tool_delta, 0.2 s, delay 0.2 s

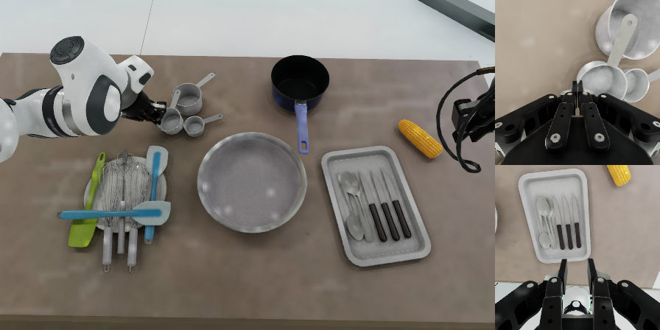R 389 476 297, 0 100 0, 100 0 5, 27. L -255 747 513, 21 96 21, 98 -21 -1, 4. Camera 790, 0 89 45, 100 0 0

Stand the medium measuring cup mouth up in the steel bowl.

R499500500500500500499 L488552411501499500496
